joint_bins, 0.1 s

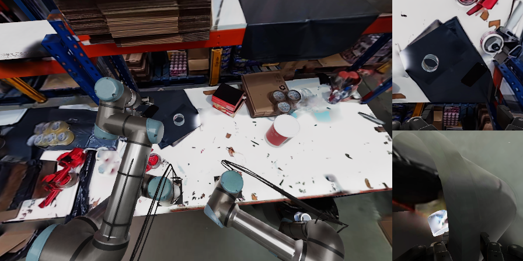R joints -216 -164 -104 3 132 -171, -288 -644 450, 49 -45 -75, -55 51 -66, 46. L joints 71 -127 112 -103 -82 -15, 372 236 1171, 49 -1 -87, 3 100 1, 88. Camera -146 -6 1815, 47 -2 -88, -9 -100 -2

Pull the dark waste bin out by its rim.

126 128 128 125 128 125 82 128 128 128 128 128 128 255
